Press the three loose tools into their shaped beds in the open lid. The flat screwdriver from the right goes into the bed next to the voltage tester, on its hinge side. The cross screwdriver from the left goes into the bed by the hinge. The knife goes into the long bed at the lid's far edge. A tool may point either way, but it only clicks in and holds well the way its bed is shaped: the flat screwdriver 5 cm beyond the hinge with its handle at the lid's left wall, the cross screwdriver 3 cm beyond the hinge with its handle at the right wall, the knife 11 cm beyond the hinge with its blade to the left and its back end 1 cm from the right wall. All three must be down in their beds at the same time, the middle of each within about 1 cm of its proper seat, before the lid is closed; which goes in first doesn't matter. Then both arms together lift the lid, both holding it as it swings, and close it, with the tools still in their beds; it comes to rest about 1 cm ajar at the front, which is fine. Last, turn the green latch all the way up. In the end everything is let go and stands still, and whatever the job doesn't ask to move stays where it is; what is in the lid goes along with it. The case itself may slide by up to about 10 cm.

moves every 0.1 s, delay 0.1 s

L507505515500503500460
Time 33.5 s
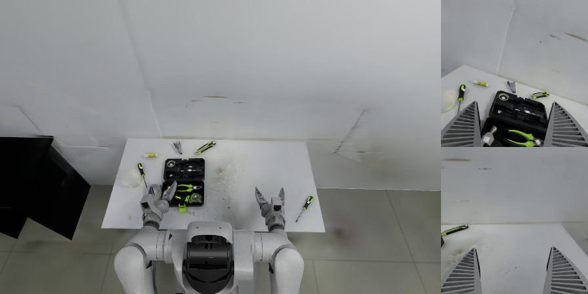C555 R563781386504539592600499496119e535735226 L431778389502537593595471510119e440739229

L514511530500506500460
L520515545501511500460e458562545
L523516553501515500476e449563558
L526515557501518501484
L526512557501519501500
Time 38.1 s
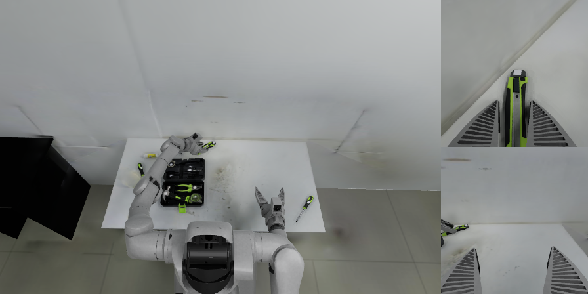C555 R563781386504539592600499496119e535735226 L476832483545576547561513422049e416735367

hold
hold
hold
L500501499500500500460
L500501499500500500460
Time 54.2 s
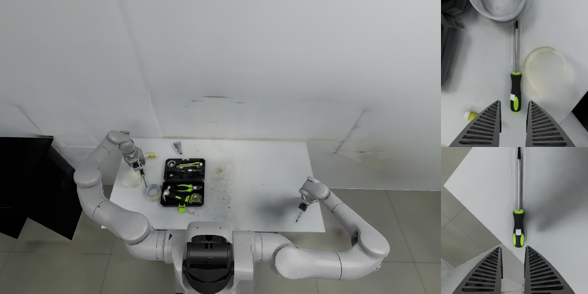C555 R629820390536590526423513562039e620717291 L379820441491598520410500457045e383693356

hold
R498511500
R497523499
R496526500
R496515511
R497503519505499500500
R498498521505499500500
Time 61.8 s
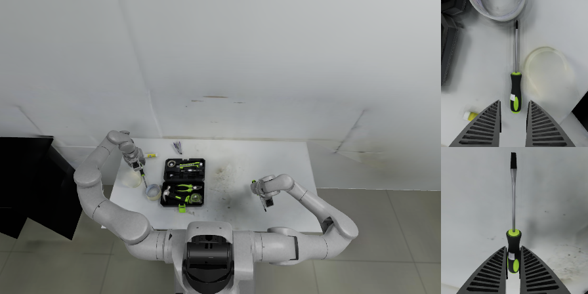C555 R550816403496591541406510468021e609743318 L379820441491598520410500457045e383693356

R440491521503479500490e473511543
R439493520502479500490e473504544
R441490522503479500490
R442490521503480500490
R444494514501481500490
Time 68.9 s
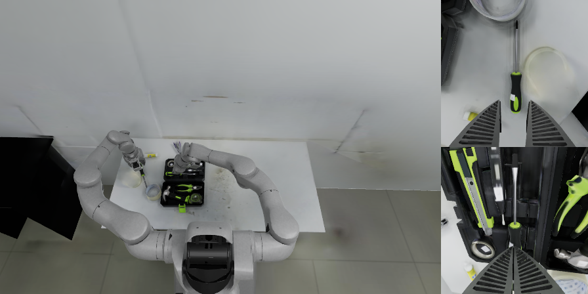C555 R431823431458590515499516401000e529727369 L379820441491598520410500457045e383693356

R499503501
R499504499
R499506497
R500506498
R500506499
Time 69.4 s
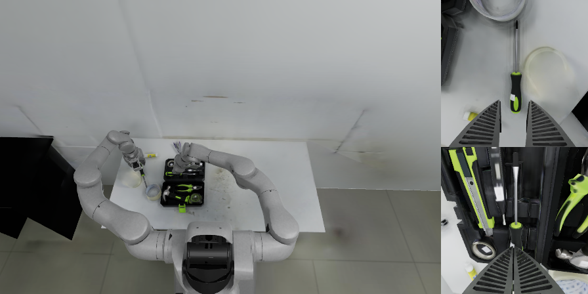C555 R430824432458589515498516401000e528727368 L379820441491598520410500457045e383693356

R501506499
R501506499
R502506498
R502506498
R502507499
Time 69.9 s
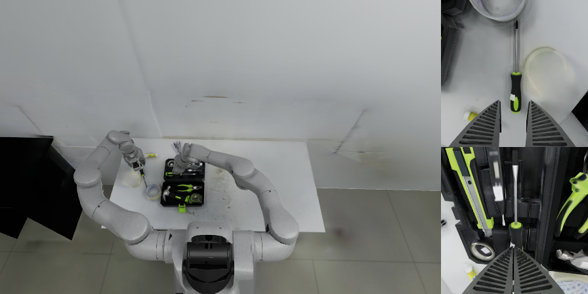C555 R430825432458589515498516401000e528728368 L379820441491598520410500457045e383693356

R502507499
R502507498
R502507498
R502508498
R502508497
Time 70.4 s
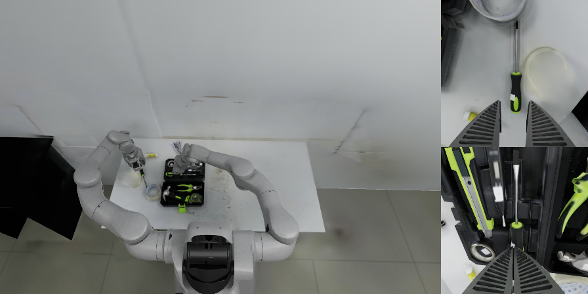C555 R430826433457589516498516401000e527728367 L379820441491598520410500457045e383693356

R502508497
R502509497
R500500500500500500500
R500500500
R501500500
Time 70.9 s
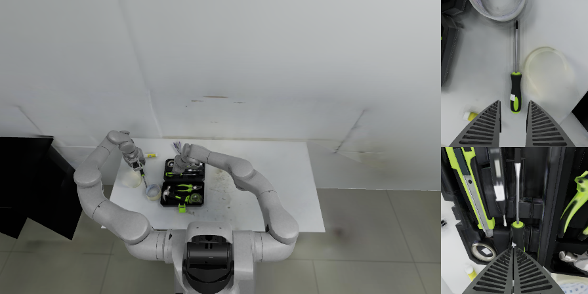C555 R430826433457589516498517401000e527728367 L379820441491598520410500457045e383693356

hold
R501494499
R501487499
R501489501
R502495503
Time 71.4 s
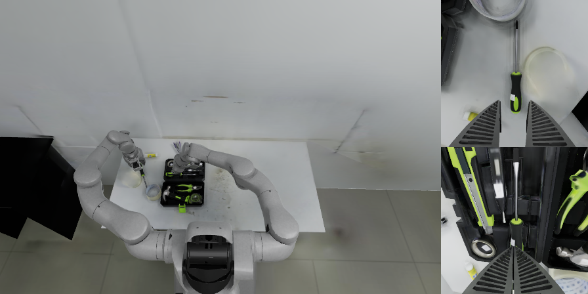C555 R430823433457589515498516401000e528727368 L379820441491598520410500457045e383693356

hold
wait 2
R508485502501500499500 L499508500
R515471503 L499515499
R538473511502501496500 L498520499
R558483516503501494500 L498521500
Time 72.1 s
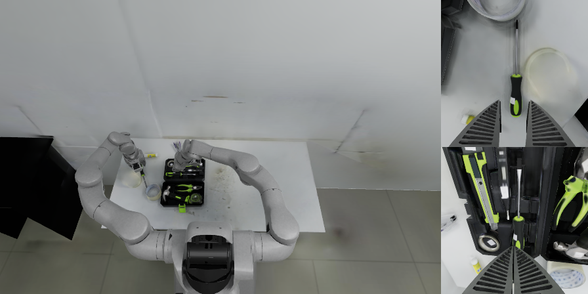C555 R434816433458590516499517401000e534723371 L379824440491598520410500457045e384694357

R568491518503501493500 L498519500
R571495518503501493500 L498516499
R571496517503501493500 L498512500
R571497517503501493500 L498510501
R571496518503501493500 L499507501
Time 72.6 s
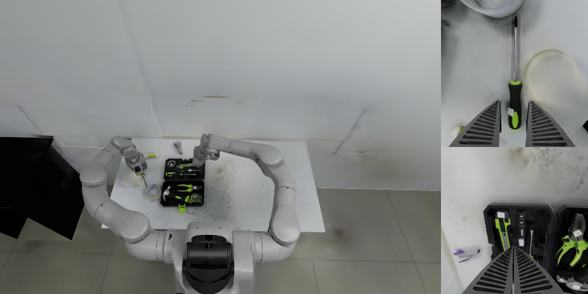C555 R468812440469593520500521402000e557714375 L379832440491598519410500457045e385698359

R571496518503501493500 L499506501
R562496516503501494500 L498503501
R553496514503501496500 L498501501
R538497510502500497500 L498500501
R529498507 L498500501
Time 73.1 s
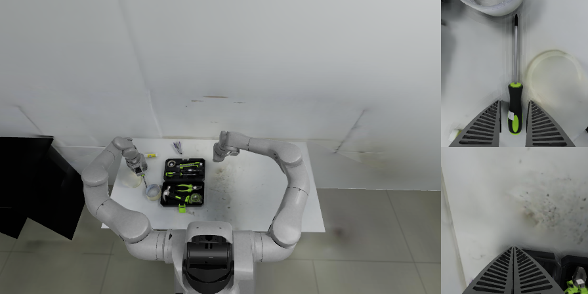C555 R496811445478594524500525403000e572708374 L379833440491598519410500457045e386699359

R514499504 L498500501
R507500502 L498500501
R502501501
R502502501
R502502501
R502502500
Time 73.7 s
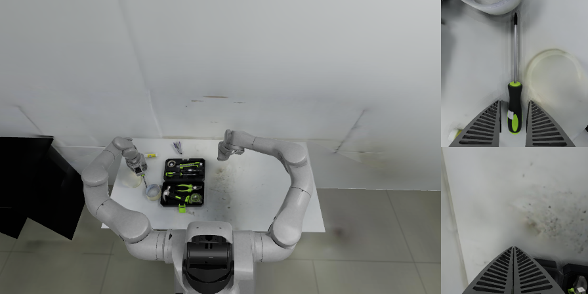C555 R499810446478594524500525403000e576707373 L378833440491598520410500457045e386699359

hold
hold
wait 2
L500500500500500500460
L500500500500500500460
L500500500500500500474
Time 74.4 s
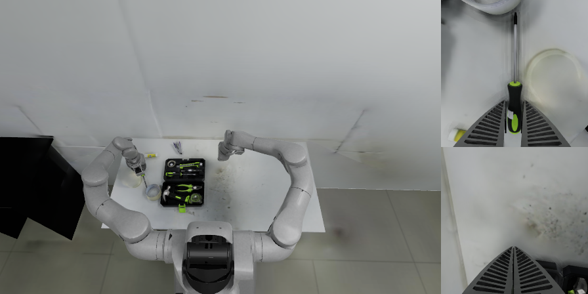C555 R499810446478595525501525403000e576707373 L378833440491598520410500457024e386699359

L500500500500500500479
L500500500500500500479
L500500500500500500479
L500482500
L500464500
L511448500500508499490
L519442500500515499490
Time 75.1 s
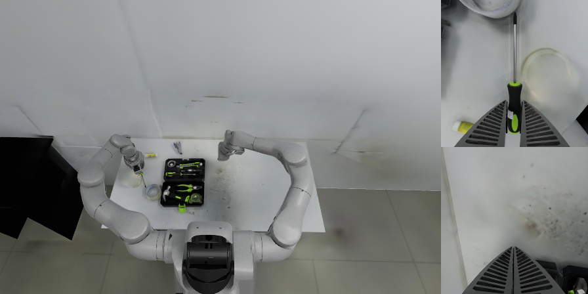C555 R499810446478595524501525403000e576707373 L379823440491598519408500460022e383695356

L533456497501523499490
L544473495501528500490e491490488
L550488492500531499490
L549499488499532499490
L546501487499531500490
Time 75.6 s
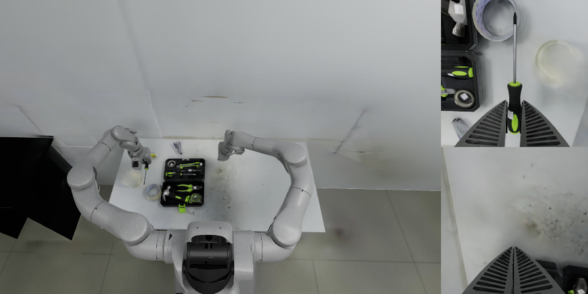C555 R499810446478595524501525403000e576707373 L395810439500597523400500501022e380688352

L546500489500531499490
L543500490500530499490
L541500490499529499490
L541499491499529500490
L542497492500530500490
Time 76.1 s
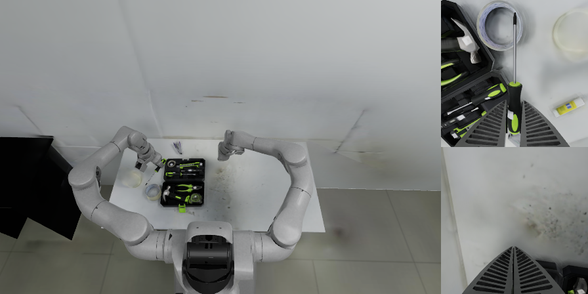C555 R499810446478595524501525403000e576707373 L415811434512597520414500552022e381687353

L546496494501531499490
L548495495501532498490
L550495495501533498490
L552495495501533498490
L554496494501532499490
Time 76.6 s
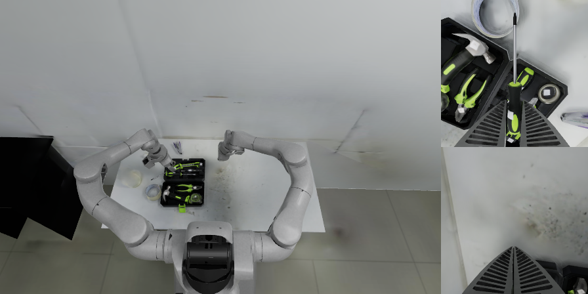C555 R499810446478595524501525403000e576707373 L435811430521597510454500589022e387685358

L555497494501532499490
L551503494500527499490
L545508495500521499490
L531514496500512500490
L520516496500506500490
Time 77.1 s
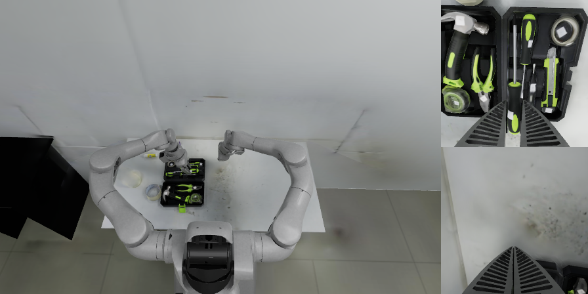C555 R499810446478595524501525403000e576707373 L459814427525597500499501600022e397684367

L509511498
L504504499
hold
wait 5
L500509500
L501518499
